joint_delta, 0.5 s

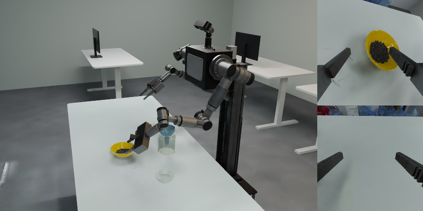R joints 64 -70 -68 -139 29 64 2, 316 -398 187, 80 1 -60, 0 -100 -1, 92. L joints -114 -99 87 -83 -30 76 16, 597 207 106, 47 -61 -64, -40 -79 46, 69. Camera 953 1673 902, -33 -88 -34, -94 35 0

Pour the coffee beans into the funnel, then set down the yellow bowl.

R506498497499497507500500 L503466469540538477466501
